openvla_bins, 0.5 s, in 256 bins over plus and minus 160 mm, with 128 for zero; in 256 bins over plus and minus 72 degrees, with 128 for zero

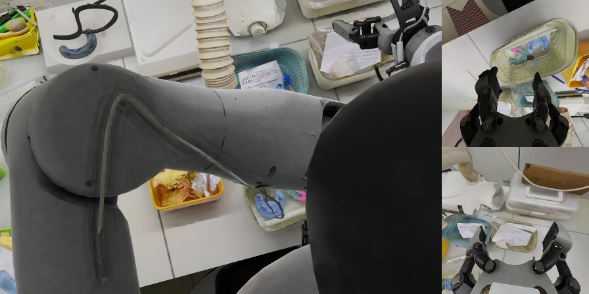R 243 -232 823, -34 -60 72, 90 -42 8, 121. L 146 56 833, 7 23 97, -100 -2 7, 66. Camera 946, 0 -21 -98

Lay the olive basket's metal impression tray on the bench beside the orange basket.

128 128 128 128 128 128 255 127 129 128 129 128 131 142
